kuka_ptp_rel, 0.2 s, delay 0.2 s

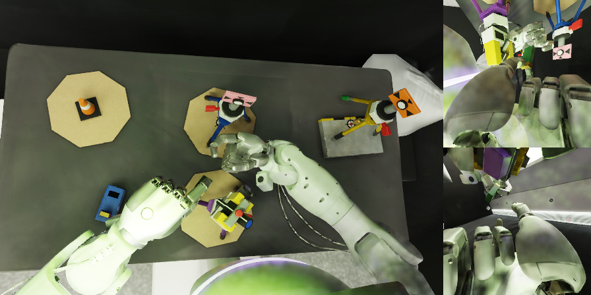R joints 37 -25 34 72 -36 44 22, 383 26 223, -44 70 56, -63 -69 37, 41, tips -54 -65 201, -51 -115 199, -29 -73 101, -9 -77 96, 11 -85 87. L joints 38 -85 29 133 -115 -28 2, 327 90 260, 32 -68 -66, 69 -31 65, 10, tips -40 87 191, -41 105 191, -23 80 98, -2 81 92, 15 86 84. Camera 324 163 857, 14 -20 -97, -11 -98 19

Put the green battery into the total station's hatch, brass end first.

R: GRIP(44.0)
L: PTP_REL {A1 -2.06, A2 2.49, A3 1.78, A4 -1.86, A5 0.40, A6 -1.48, A7 1.35}
L: GRIP(0.0)
